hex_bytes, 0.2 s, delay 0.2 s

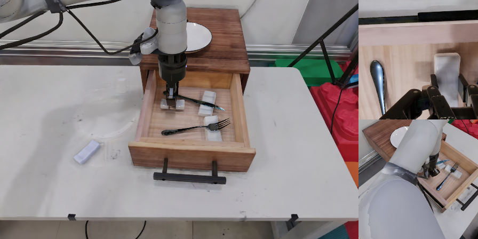R -12 562 538, 0 100 0, 6 0 100, 32. Camera 622, 1 77 64, 100 -1 0

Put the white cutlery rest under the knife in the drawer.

8067FD82E800800800FFF
